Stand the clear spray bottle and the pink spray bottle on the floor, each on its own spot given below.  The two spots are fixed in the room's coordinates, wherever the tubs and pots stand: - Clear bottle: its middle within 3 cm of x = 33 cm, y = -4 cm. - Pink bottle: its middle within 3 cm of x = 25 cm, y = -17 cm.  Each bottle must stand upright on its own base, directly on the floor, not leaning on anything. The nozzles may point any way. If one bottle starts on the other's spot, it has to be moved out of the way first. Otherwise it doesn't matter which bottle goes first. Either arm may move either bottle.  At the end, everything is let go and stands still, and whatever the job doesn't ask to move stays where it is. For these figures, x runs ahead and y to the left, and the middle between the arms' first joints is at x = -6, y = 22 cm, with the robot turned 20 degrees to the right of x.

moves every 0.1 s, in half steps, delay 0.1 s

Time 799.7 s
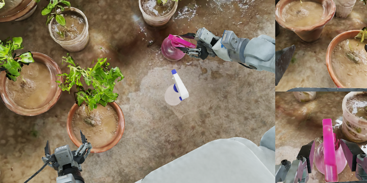C580 R533827352427561530538500592043e640715293 L442809272475558577595500531101e483731132

R528476489500500500528
R545462480500502500539
R554452471502502501524
R561446447502500505515
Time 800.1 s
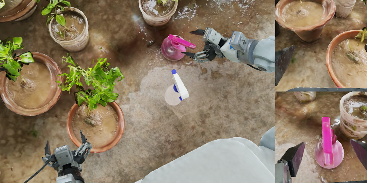C580 R540821349427561531539500592080e644707293 L442809272475558577595500531101e483731132

R563444428503500512500
R556460403503500512500
R544474390501500512500
R522482375500498513500
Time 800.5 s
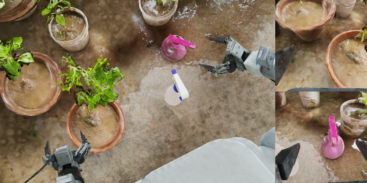C580 R551810336422553534539499592089e649692291 L442809272475558577595500531101e483731132

R513488375503500512500
R492492383503500512500
R478494394501500512500
R466492419499502511500
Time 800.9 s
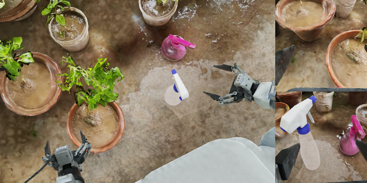C580 R552807313417544535538498593089e649690290 L442809272475558577595500531101e483731132

R463494438500502509500
R475496468e506522478
R493502488e506508483
hold
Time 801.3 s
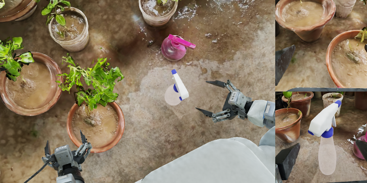C580 R547806303415540535538500592089e650695288 L442809272475558577595500531101e483731132

hold
hold
R486530506
R473558509
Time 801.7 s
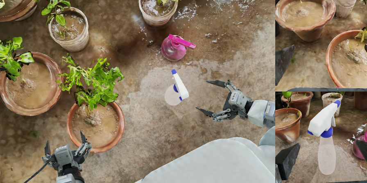C580 R547807303415540535538500592089e650697286 L442809272475558577595500531101e483731132

R456578523
R448586530
R441570536500502500480
R441554536501502498480e477578465
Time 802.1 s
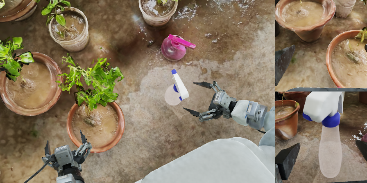C580 R537822305415540534538501593087e647713281 L442809272475558577595500531101e483731132

R450532534503500499485e482558469
R463520526
R484512515502502501460
R492502507502502501460
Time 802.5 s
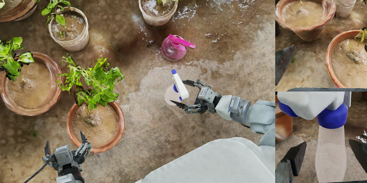C580 R528828310415541535538500592066e644724276 L442809272475558577595500531101e483731132

R500500504500500500460
R499500502500500500460
R499500502500500500460
R500500500500500500460
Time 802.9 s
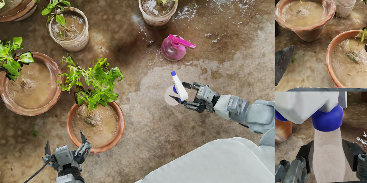C580 R528828310415540535538500592045e643724276 L442809272475558577595500531101e483731132

R499490502
R499478502
R499458502
R496446503
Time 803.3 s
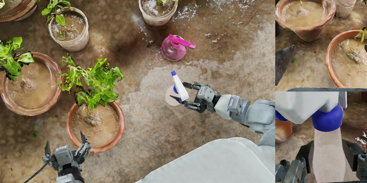C580 R528826310416541535538500592045e644723277 L442809272475558577595500531101e483731132

R495460502
R495482502e506494492
R497494501e503502488
R497496501
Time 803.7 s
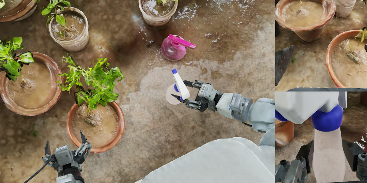C580 R528821310416541535538500592045e646718277 L442809272475558577595500531101e483731132

R497496501
R495494502
R495494502
R495494502
R495494502
R495494502
R497496501
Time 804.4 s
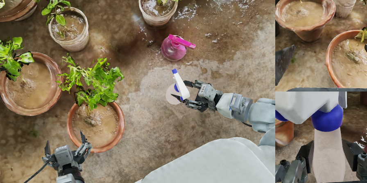C580 R528821310416541535538500592045e646719277 L442809272475558577595500531101e483731132

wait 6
R480500519500504500490
R462500537500508500490
R440494560502514501490
R430496571502516501490
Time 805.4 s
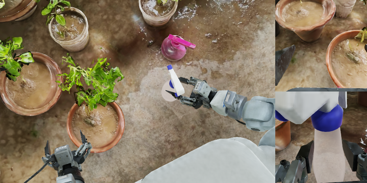C580 R523821315417541538542500591045e644723276 L442809272475558577595500531101e483731132

R417494580501518503490
R416496586500518500490e449578482
R419496585500518500490e442578481
R423496583502518501490
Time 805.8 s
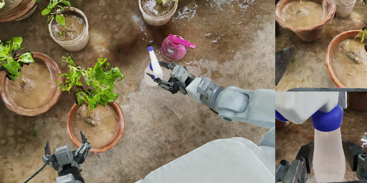C580 R507821330422541548552500585045e635736274 L442809272475558577595500531101e483731132

R435506571502516501490
R445514560502512501490
R467528540501508498490
R483536525
